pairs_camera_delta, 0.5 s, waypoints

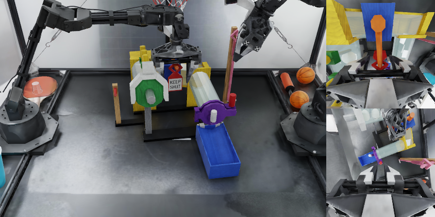R 201 -146 933, -41 68 60, 22 -57 79, 21. L 39 -91 1080, -1 81 59, 99 -7 11, 70. Camera 729, 0 -81 -59

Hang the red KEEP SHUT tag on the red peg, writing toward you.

R: position x=+0 y=+0 z=+0 rotation rx=+0.0 ry=-0.1 rz=-0.1 grip=-1 | L: position x=-1 y=-1 z=+1 rotation rx=+0.3 ry=+0.7 rz=-0.3 grip=+1
